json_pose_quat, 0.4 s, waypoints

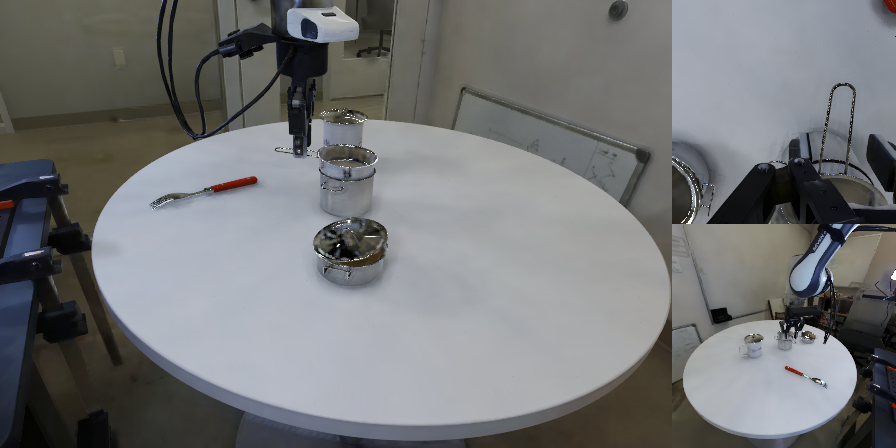R 565 32 105, -1 1 -100, 50 87 1, 46. Camera 314 -594 361, 39 77 -51, 90 -43 3
{"arm": {"position": [0.565, 0.032, 0.105], "rotation": [0.004, -0.259, -0.966, -0.004], "gripper": 0.046}}

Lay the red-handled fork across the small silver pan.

{"arm": {"position": [0.523, 0.060, 0.139], "rotation": [-0.003, -0.125, -0.992, -0.004], "gripper": 0.045}}
